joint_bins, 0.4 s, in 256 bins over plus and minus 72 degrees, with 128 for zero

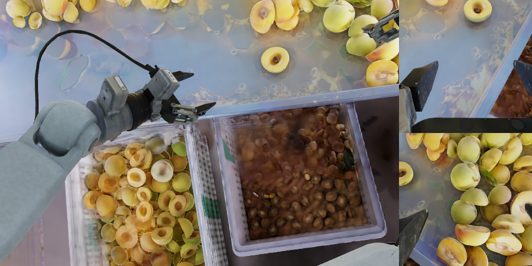R joints -57 -47 7 127 125 -18 -1, 424 -337 542, 55 14 -82, 24 -97 0, 101. L joints 121 46 -71 -103 -84 10 30, 480 24 490, 15 -70 -70, -98 -20 -1, 82. Camera 135 -67 1249, 32 17 -93, -39 -88 -29

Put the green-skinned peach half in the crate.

128 128 128 128 128 128 128 255 141 136 119 129 122 125 113 207
